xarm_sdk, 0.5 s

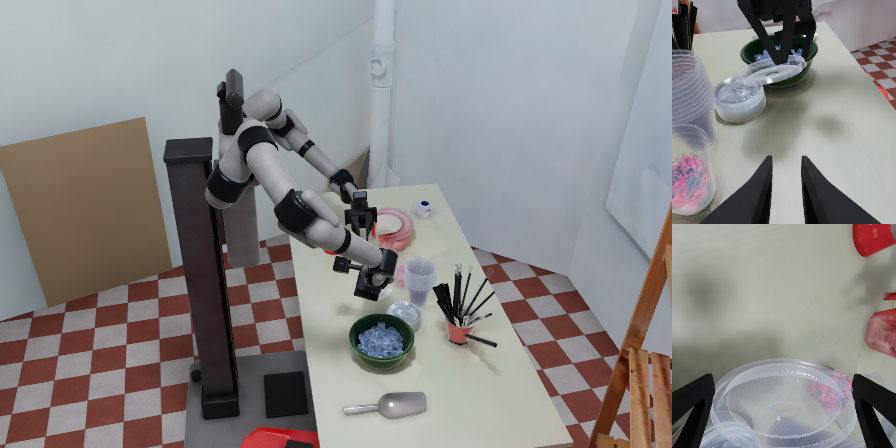R 331 -197 122, -5 64 -77, 33 73 59, 86. L 350 -18 143, -5 -96 -28, -99 7 -7, 18. Camera 63 -1591 1285, 11 82 -56, 99 -13 0
right.set_servo_cartesian([331.3, -196.6, 122.3, 142.2, -14.4, 166.6])
right.set_gripper_position(814)
left.set_servo_cartesian([350.1, -17.6, 142.6, -166.3, -73.3, -107.4])
left.set_gripper_position(171)

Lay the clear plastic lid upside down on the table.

right.set_servo_cartesian([322.2, -181.9, 130.6, 135.1, -21.4, 162.3])
right.set_gripper_position(784)
left.set_servo_cartesian([360.5, -42.2, 147.4, -163.6, -85.3, -107.2])
left.set_gripper_position(169)
